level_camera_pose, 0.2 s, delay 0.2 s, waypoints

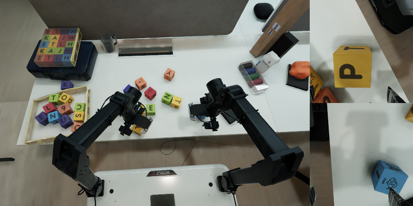R 227 748 262, -18 98 -1, -5 0 100, 74. L -97 795 244, 15 99 -8, -46 0 -89, 76. Camera 886, 0 91 41, 100 0 0
R557687315482598499495500600074 L476699311515599492454500411076

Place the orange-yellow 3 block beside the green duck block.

R557687315483599499495500600075 L478713310515599492454500411076
